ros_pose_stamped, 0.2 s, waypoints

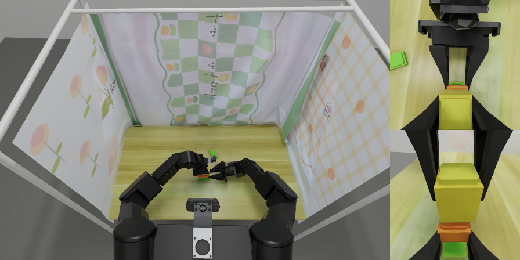R 418 -40 53, -10 96 -25, 99 10 0, 28. L 419 -22 109, 7 -52 -85, -99 -13 0, 31. Camera -99 4 1249, 56 3 -83, 2 -100 -2
right_pose: {position: {x: 0.4183, y: -0.0398, z: 0.0525}, orientation: {x: -0.528, y: -0.587, z: -0.412, w: 0.455}}
right_gripper: {position: 0.0276}
left_pose: {position: {x: 0.4187, y: -0.0220, z: 0.1090}, orientation: {x: 0.724, y: -0.635, z: 0.204, w: 0.178}}
left_gripper: {position: 0.0308}

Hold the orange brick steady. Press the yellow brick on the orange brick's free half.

right_pose: {position: {x: 0.4184, y: -0.0398, z: 0.0524}, orientation: {x: -0.528, y: -0.587, z: -0.412, w: 0.454}}
right_gripper: {position: 0.0000}
left_pose: {position: {x: 0.4179, y: -0.0240, z: 0.1091}, orientation: {x: 0.722, y: -0.638, z: 0.200, w: 0.178}}
left_gripper: {position: 0.0201}
